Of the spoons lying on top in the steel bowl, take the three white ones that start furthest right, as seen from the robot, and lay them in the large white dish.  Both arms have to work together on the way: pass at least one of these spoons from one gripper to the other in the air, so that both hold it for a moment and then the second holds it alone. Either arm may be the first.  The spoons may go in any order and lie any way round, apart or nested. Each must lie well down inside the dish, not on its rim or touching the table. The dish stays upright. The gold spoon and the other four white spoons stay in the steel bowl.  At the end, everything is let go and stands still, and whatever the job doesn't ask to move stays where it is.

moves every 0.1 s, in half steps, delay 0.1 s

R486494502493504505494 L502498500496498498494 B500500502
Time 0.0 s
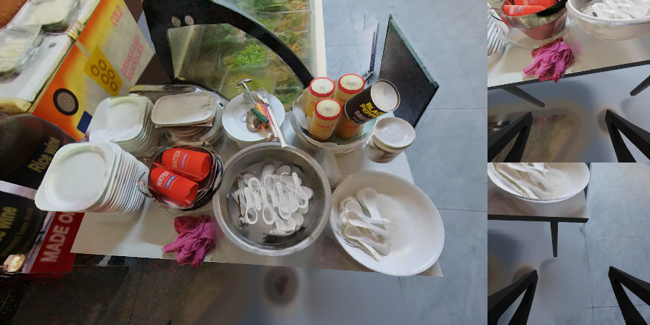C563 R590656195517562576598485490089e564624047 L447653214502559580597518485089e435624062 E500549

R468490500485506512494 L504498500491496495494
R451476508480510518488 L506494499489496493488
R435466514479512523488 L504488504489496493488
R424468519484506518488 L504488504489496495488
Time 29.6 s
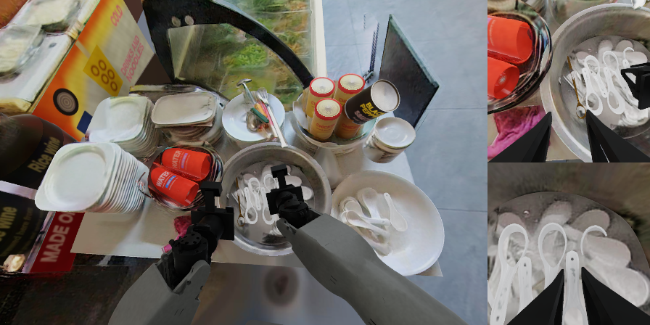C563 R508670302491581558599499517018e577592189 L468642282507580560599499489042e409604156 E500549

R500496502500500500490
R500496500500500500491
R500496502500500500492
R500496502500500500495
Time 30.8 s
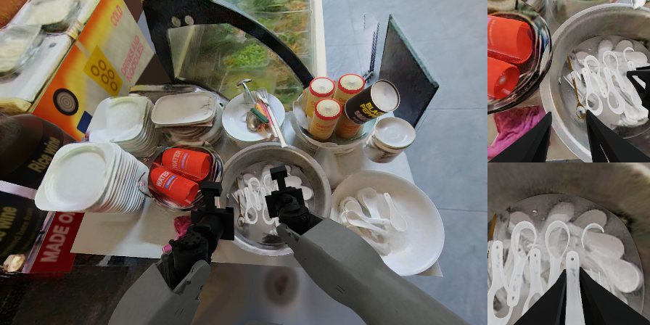C563 R508663298490581558598499518015e582593187 L468642282507580560599499489042e409604156 E500549

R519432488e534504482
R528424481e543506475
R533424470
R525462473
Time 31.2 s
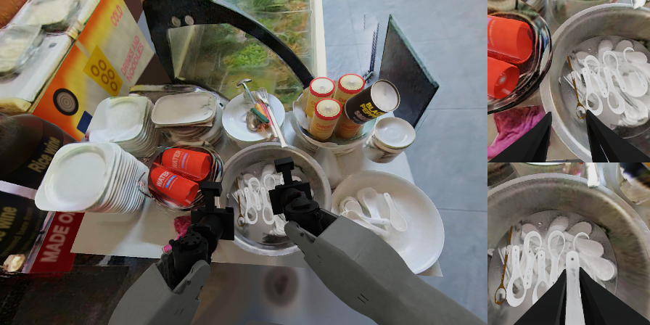C563 R511647296490580559599499517008e588593184 L468642282507580560599499489042e409604156 E500549

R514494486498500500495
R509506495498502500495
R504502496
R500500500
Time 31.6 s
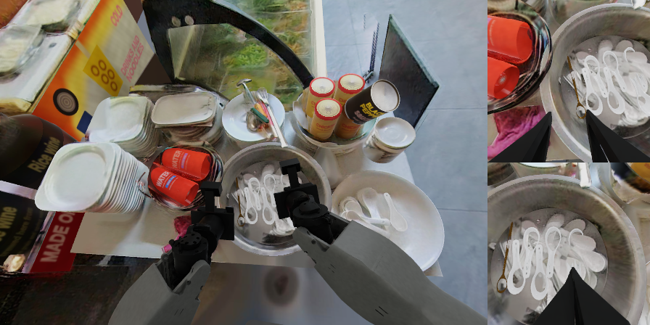C563 R514646294491580559599499517000e592594183 L468642282507580560599499489042e409604156 E500549

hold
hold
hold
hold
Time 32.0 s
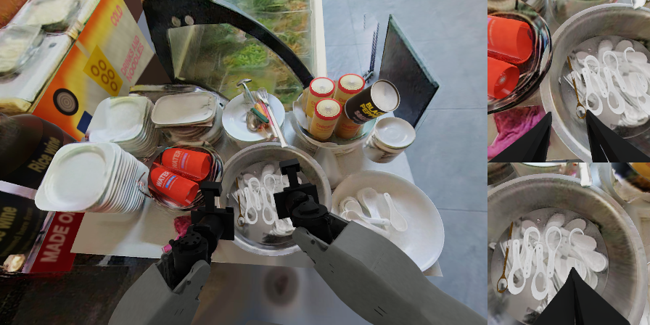C563 R513646294491580559599499517000e592594182 L468642282507580560599499489042e409604156 E500549

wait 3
R503500488496500498540
R505500477489498495540
R510504465483498494539
R507502459479500494519
R510504450475500493507
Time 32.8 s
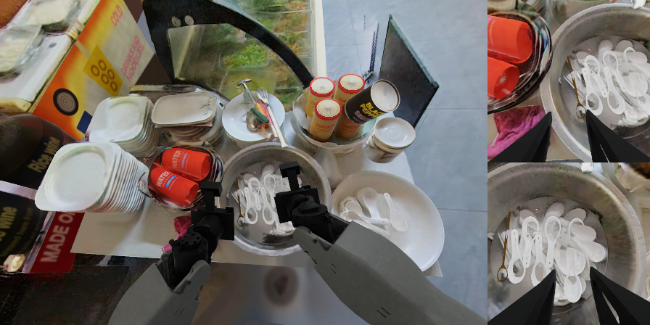C563 R515647289494586550599498517048e592594182 L468642282507580560599499489042e409604156 E500549

R510508444471498491500e513484511
R506510445469498492500e570386594
R511504456471498489500
R533504476474502487500e569322639
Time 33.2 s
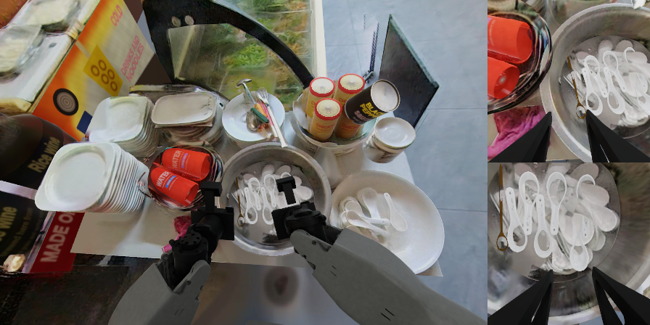C563 R511652276494594533598499521048e594589187 L468642282507580560599499489042e409604156 E500549

R549520472470504483500e553340621
R551522474474504483500e540364600
R552540484480506484500e521396574
R549544502486506488500e508428551
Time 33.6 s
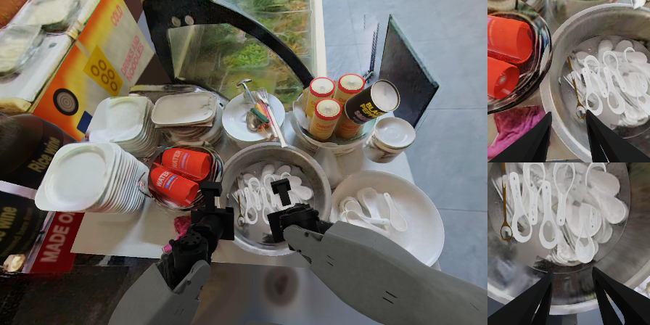C563 R512654272498597523598497522048e598577198 L468642282507580560599499489042e409604156 E500549

R537536520495506493500e496460531
R518514530504504496500
R496506519
R486510504
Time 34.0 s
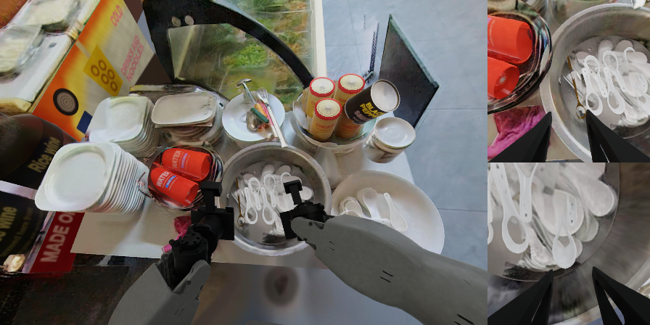C563 R518660275502598520598494518048e598571202 L468642282507580560599499489042e409604156 E500549

R495512505
R503514506
R504514502
R500512500
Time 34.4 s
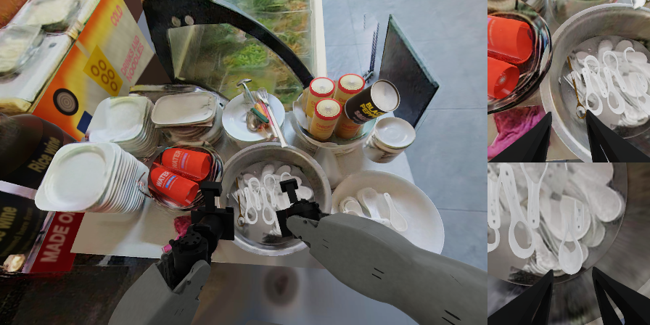C563 R518662277502598521598494518048e596571203 L468642282507580560599499489042e409604156 E500549

R498512500
R498508500
R500504498
hold
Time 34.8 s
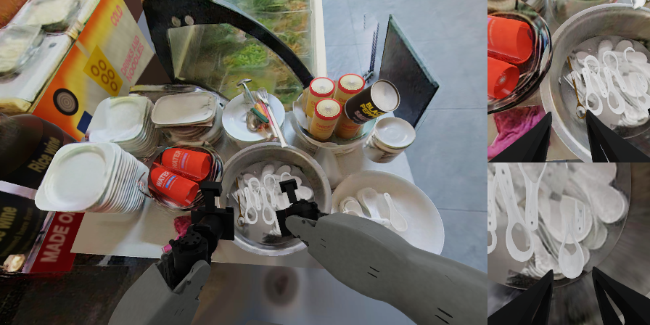C563 R517663277502598521598494518048e596572203 L468642282507580560599499489042e409604156 E500549

hold
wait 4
R502502500498496502500
R504504500498492504500
R506512503498494502500
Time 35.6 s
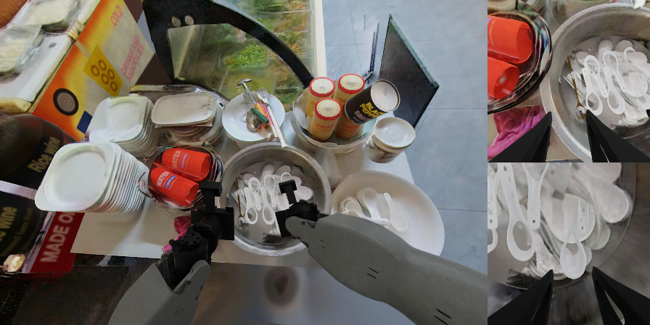C563 R516665276499598520598496522048e595572203 L468642282507580560599499489042e409604156 E500549

R505516509
R506520513
R497520508
R492522503
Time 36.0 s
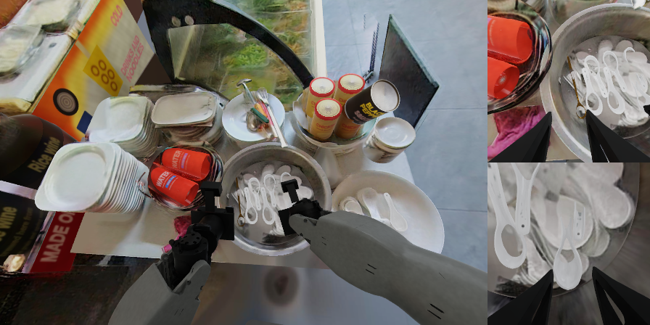C563 R518669279500598521598496522048e594573202 L468642282507580560599499489042e409604156 E500549

R492520503e481518492
R499514506e485516490
R500512502
R500504500500500500494
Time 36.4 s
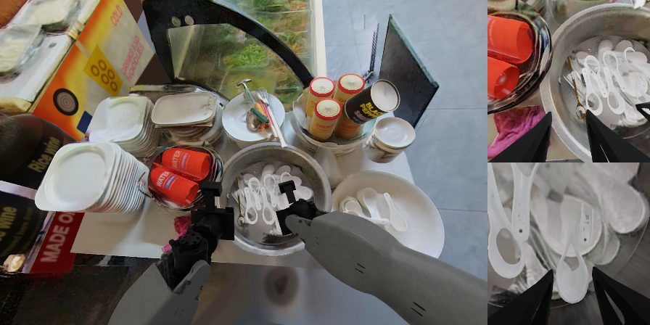C563 R517673279499598520597496522048e591575202 L468642282507580560599499489042e409604156 E500549

R498498500500500500494
R498496502500500500488
R500496502500500500488
R500496502500500500488
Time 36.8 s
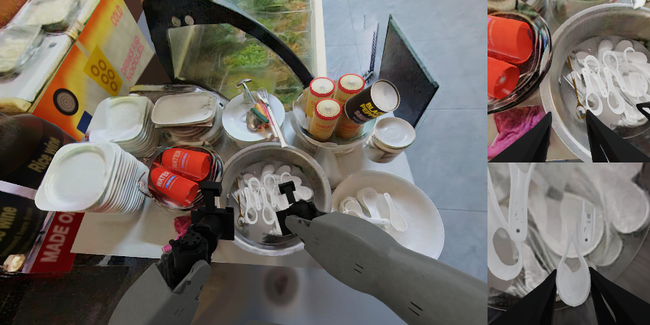C563 R517673279500598520597496523038e591576201 L468642282507580560599499489042e409604156 E500549

R500496502500500500488
R500496502500500500494
R500496502500500500494
R498484502500500500494
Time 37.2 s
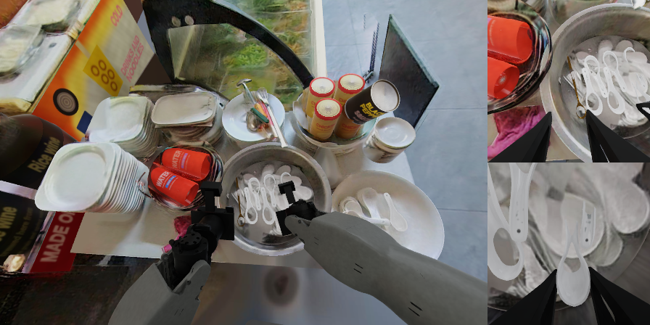C563 R517673279500598520597496523038e591576201 L468642282507580560599499489042e409604156 E500549

R498472500500500500504
R504456502
R500440502
R519424510
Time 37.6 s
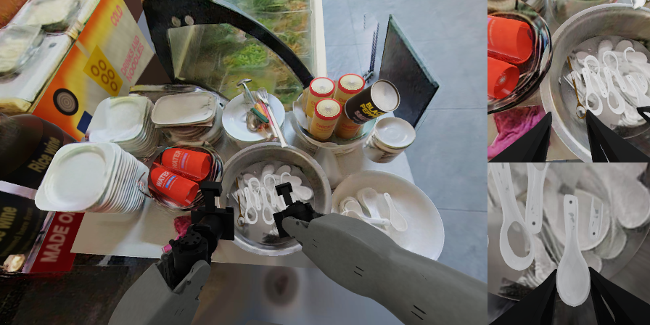C563 R515668277499598519597496524038e593574202 L468642282507580560599499489042e409604156 E500549

R527414509
R533404506
R539400503
R529434505e544452511
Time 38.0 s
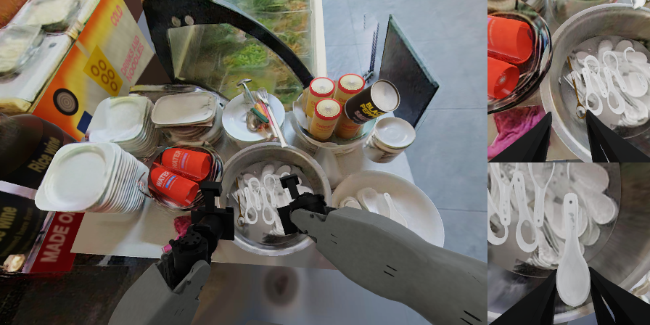C563 R519651277499598519597496523038e600569203 L468642282507580560599499489042e409604156 E500549

R517472508e522466512
R511492509
R498496500
R498496498
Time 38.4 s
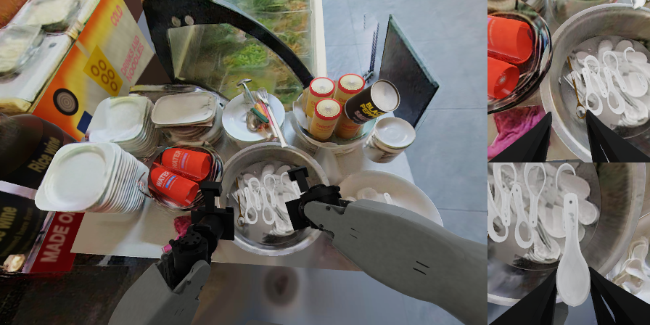C563 R523647279500598520597495523038e605564204 L468642282507580560599499489042e409604156 E500549

R498496498
R498496500
R500496500
R498496500
R498496500
R498496500
R498496498
R498496500
R500496500
R516496496502502502500
R534496494504504502500
R553496490506504501500 Le472478515
R575500491506506499500 Le466474520
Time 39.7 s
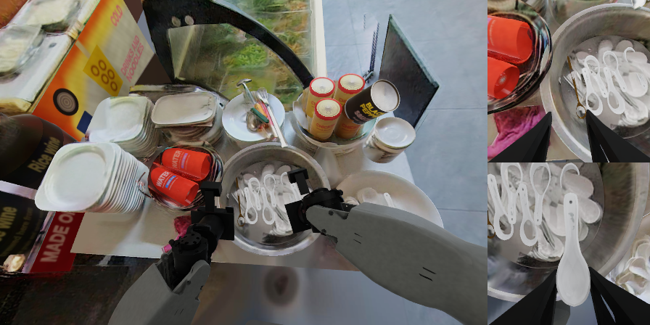C563 R524646277498597523597497523038e609564202 L468643281507580560599499489042e408604157 E500549

R585500488506506501500 L509496509
R587500486508506501500e572482461 L518492520504494502500
R563500487506504501500 L530492515
R563500489506504501500 L549500508502496498500e528508519
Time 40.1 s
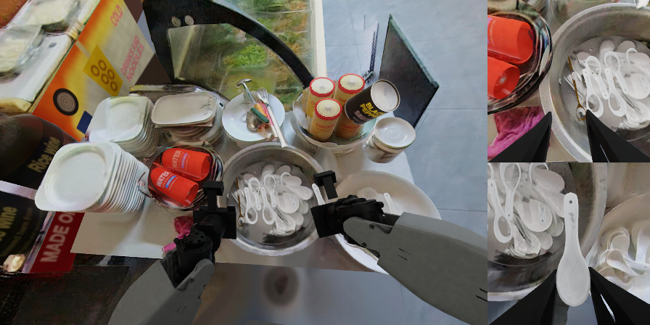C563 R539648274499596526598496519038e620562196 L471643283506579561600500491042e408603160 E500549

R571496490508504501500 L557506507502494500500e537510522
R561494487506504501500 L550500512504494500500
R573498489506506501500 L562498517504492498500
R575500487506506501500 L569500518504490500500
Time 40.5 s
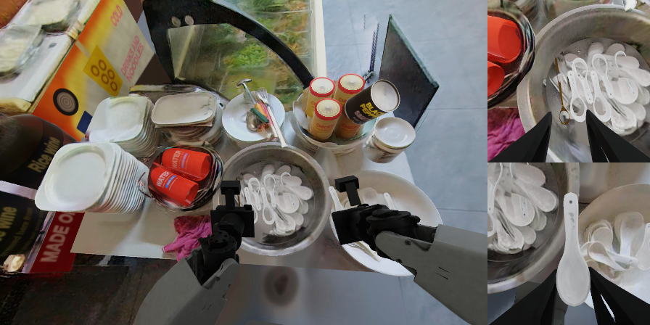C563 R549647273497595532599497517038e629560189 L480644284502578562600500496042e416606163 E500549

R573498485506506501500 L571504518504490500500
R573500485506506501500e546502446 L582504513504492498500
R571502486506506501500e544506443 L578504515504490498500
R570508478506506501500 L575502517504490498500e601522502
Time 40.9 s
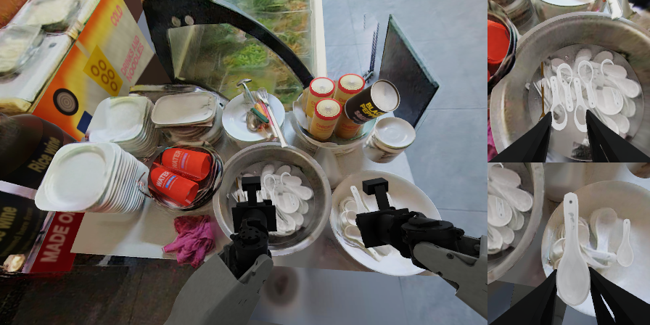C563 R562646272497593537599498513038e637559181 L493646287497577564600501503042e430609165 E500549

R570516480506506501500 L579504517504490498500e612522497
R569520484506506503500 L586510514504486498500e620518496
R567522486506504501500 L588514512502486498500
R559536487506504499500e517514458 L580528513502492498500
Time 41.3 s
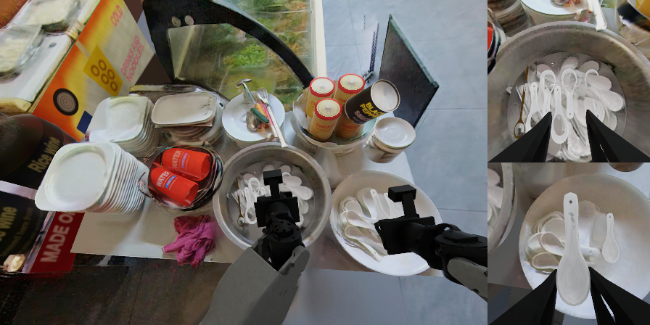C563 R573650269496591541599500511038e643560173 L506649290491575566599501512042e448612166 E500549

R549546490504504500500e508524463 L569536520502494498500e595498501
R539554485502506502500 L547534527502494500500e593496499
R529562487 L527552523e574496497
R521564493502502500500 L529564511
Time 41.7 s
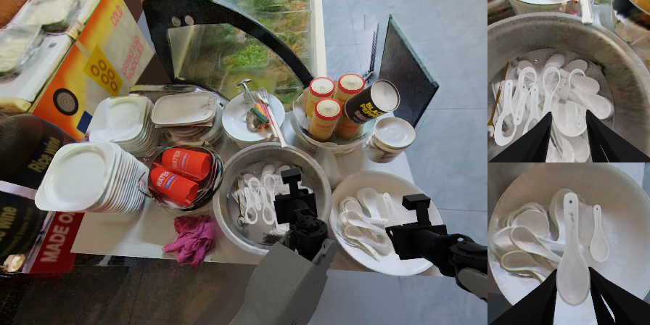C563 R581659267496590544600500509038e644563168 L515656295489574567599501516042e462612167 E500549

R518552498 L513550507
R504546496502502502500 L493530509
R500538498e485526492 L495510511e520496496
R500534500e485526492 L499500512e523498493
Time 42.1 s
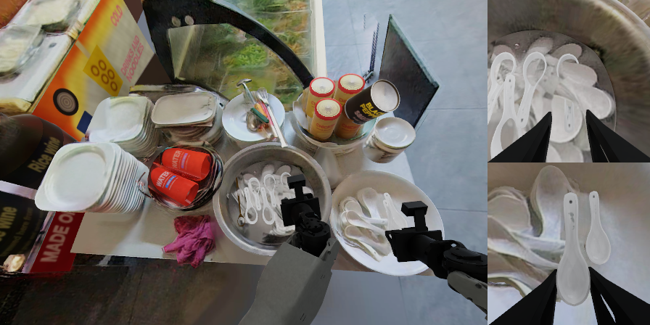C563 R583669267496589546600500507038e642567167 L516665296490574566599501515042e467612167 E500549

R501532494 L504504504
R502520496 L514508496
R500514500 L508506499
R500512502
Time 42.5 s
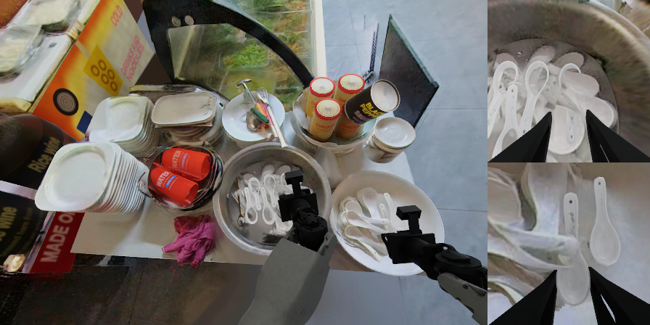C563 R584674266496589545600500507038e640570166 L516665298489574566599500516042e469612168 E500549

R500512502 L502502502e513498492
R500514500 Le515498492
R500514500 L506502499
R500512500 L504504496
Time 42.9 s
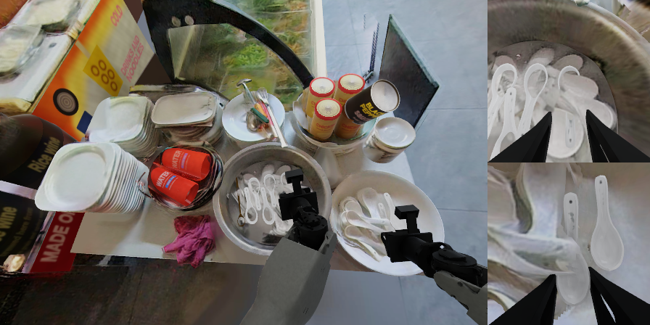C563 R584677267497589545600500507038e639571166 L517664299490573567599500516042e471611168 E500549

R498504498 L502504496
R498500498 L502502496
hold
hold
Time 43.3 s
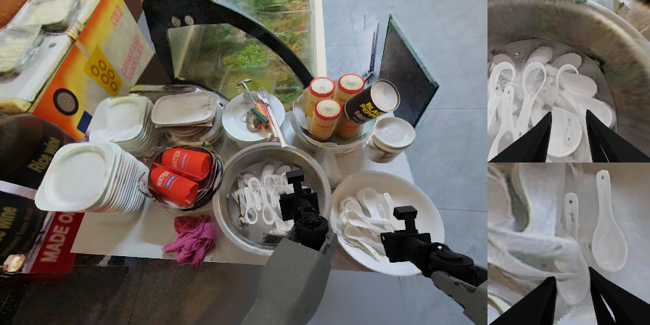C563 R584678267497589545600500507038e639572167 L517665298490574567599500516042e471611167 E500549

R500498500502500500514 L502502496
R502498500502500500513 L501504494
R502484500500500500509 L501504492
R502470498 L501504492
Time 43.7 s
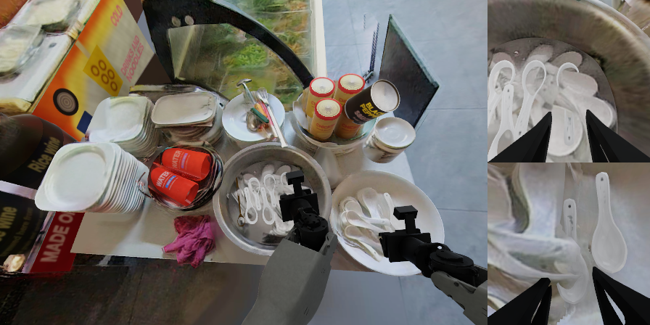C563 R584677267496589546600500507049e639571166 L517666297490574566599500516042e471612167 E500549

R500448500 L500514498
R508432501 L499522506
R513446509 L499518506e514494502
R511450511 L499512506e514494502
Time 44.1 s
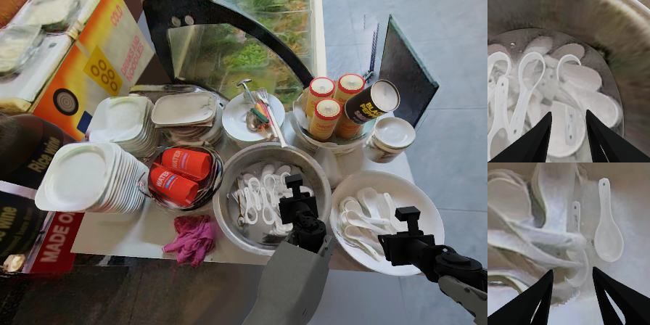C563 R582668266496589546600501508049e642569165 L516671296489574566599501515042e471612166 E500549

R506454503 L507504505
R500452500e512490486 L506508503
R506468499e509494487 L500502504
R508474501 L501498506
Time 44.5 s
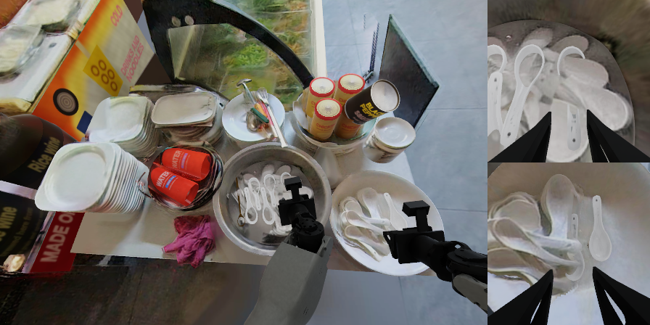C563 R582660268495588547600501507049e644566164 L516674296489575565599501516042e473612166 E500549

R507482493 L501496506
R505480495 L503494508
R506478499 L503496506
R506480499 L503496506
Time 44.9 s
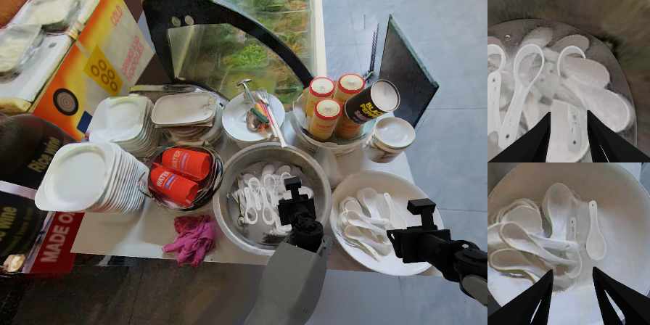C563 R583659266496589545600501508049e645565163 L516674297489575566599500516042e473612166 E500549

R504476502 L502496504
R504476504 L500498504
R507478505 L500498504
R506484503 L500498504502498500494
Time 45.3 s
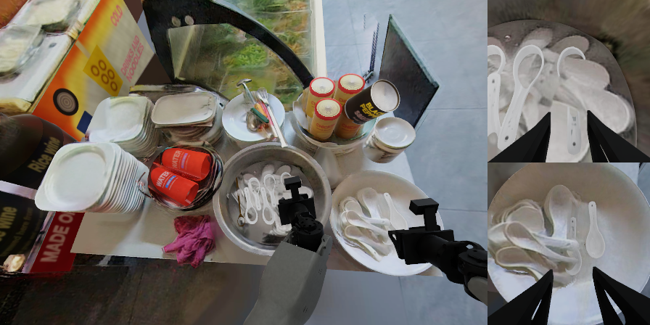C563 R582656266496589545600501508049e646564163 L516674297489575566599500516042e473611167 E500549

R506490503 L500498502500498500494
R504492504 L502498502500500500488
R504492502 L504498502500500500488
R504492502 L504498502500500500488
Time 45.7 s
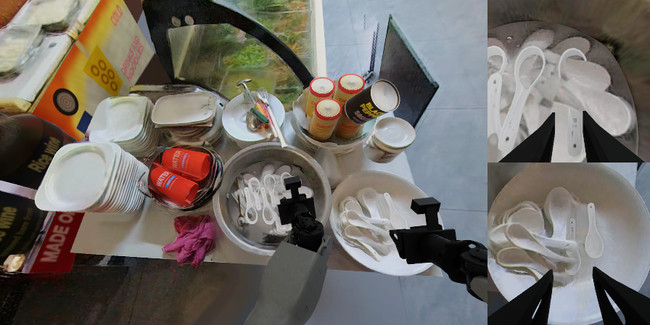C563 R583656266496589545600500508049e646564163 L515674297488574566599501517025e473611167 E500549

R504492504 L504498502500500498488
R504492502 L504498502500502498488
R504492504 L504498502500502498491
R504492504 L504496502500500498491
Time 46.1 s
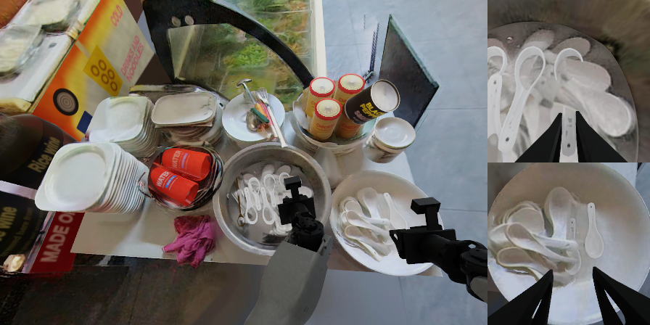C563 R583656266496589545600500508049e646564163 L516674297488574567599501517015e473611167 E500549

R504492504 L504496500500500498495
R504492504 L504498500500500500495
R504492504 L502498502500500500495
R506494501 L502496504500500500504
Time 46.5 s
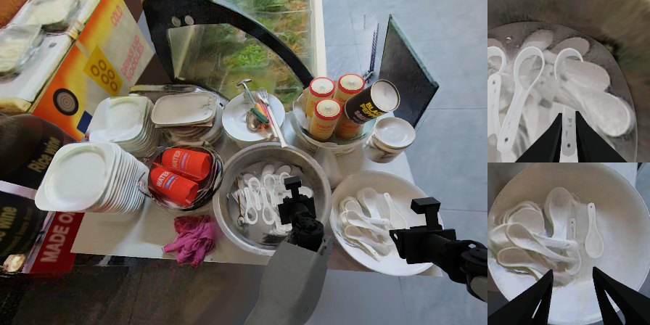C563 R583655266496589545600501508049e646564163 L516674297488574567599501517015e473611167 E500549

R504496502 L502496502
hold
hold
hold
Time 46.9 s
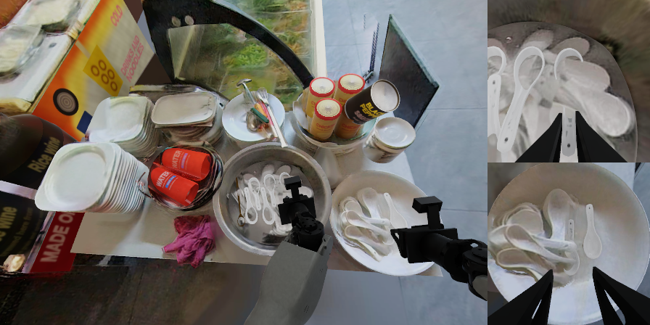C563 R583655266496589545600500507049e647564163 L516674297488574566599501517015e473611167 E500549

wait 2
R492486497502494500512 L504478500
R485474496502486502512 L506458499
R475462497504480504507 L508440497502506498500
R476458501504480502500 L507436495502512498500
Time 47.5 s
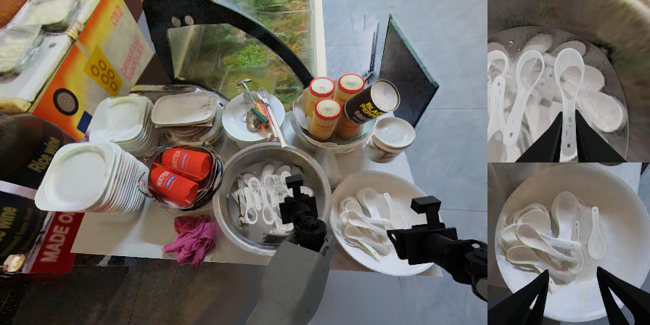C563 R580651266491588546599502515060e647562163 L518667297490574566599500515015e471612166 E500549

R470458502504478502500 L501440492502524498500
R464460504504476504500 L491452489502532500500
R471468507506474503500 L484458484500536502500
R479478509506474503500 L480456484500538504500
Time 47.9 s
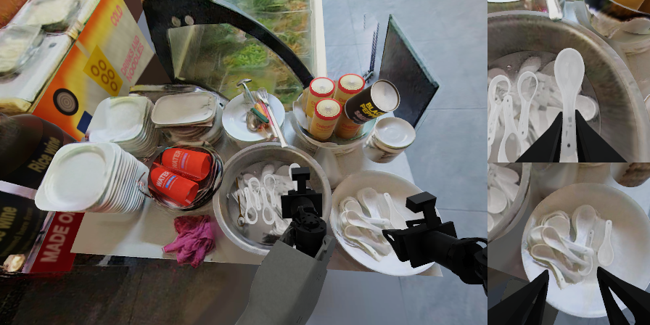C563 R573643267481586547595504532060e649559164 L519656296505574567600498494015e462613166 E500549

R483486510504474504500 L486450488504538502500
R481488512504474504500 L487454489504538502500
R480486518506474501500 L485470494502538502500
R476484519506472503500 L486480500502538502500
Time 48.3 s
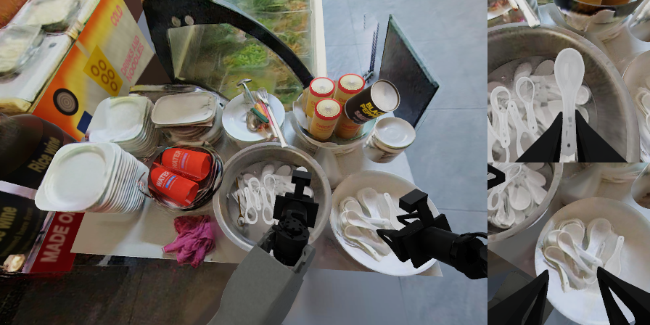C563 R569641268470584545587505549060e649556166 L520651291525574562594498466015e445611168 E500549

R470486520506472503500 L485480508504536502500e396456557
R466484522506472503500 L485480508504536502500e398450560
R464486522506472503500 L487478506504540500500e404444560
R464484522507472505500e482504522 L477476513506538501500
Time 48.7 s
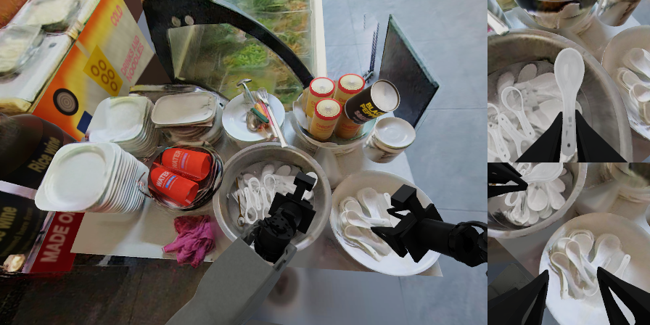C563 R563639271459582540575505566060e648554170 L522650288543574553580496441015e428604177 E500549

R467484524507474505500e482506522 L479478513506536501500
R466490520505474505500 L483480512506536501500
R463496514504472504500 L489484507504536502500
R464492516506472503500 L491486507504536502500
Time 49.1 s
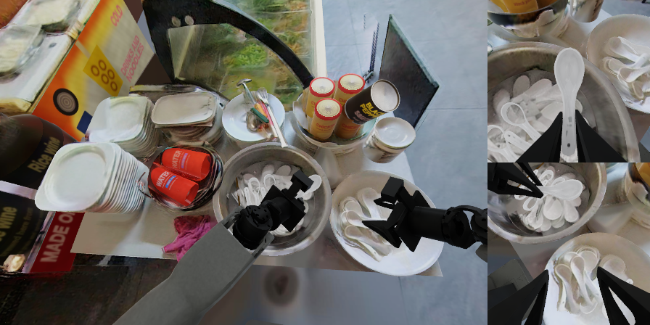C563 R557638274449579534561505579060e645554175 L520648288556572541562497421015e417595186 E500549

R465482524507472505500 L491484509506538501500
R465480524506472503500e475508527 L491482509506538499500
R469484524506472503500e473512523 L491482509504536500500
R465492514505472505500 L489484511504536502500
